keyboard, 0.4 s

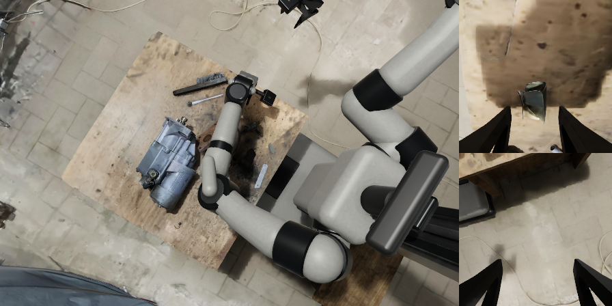R 191 840 488, -32 91 -28, -65 0 76, 61. L 47 992 284, -1 100 1, -40 0 -92, 41. Camera 1021, 0 100 7, 100 0 0

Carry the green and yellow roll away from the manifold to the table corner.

L> f11
